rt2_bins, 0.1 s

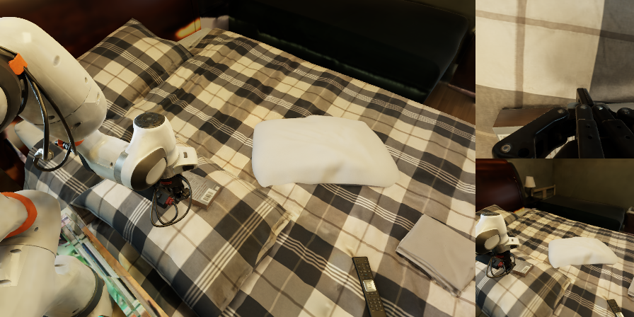R 344 66 452, 0 -2 -100, -18 98 -2, 0. Camera 117 -393 1230, 48 42 -77, 66 -75 0

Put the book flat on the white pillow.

0 128 128 128 128 129 127 255
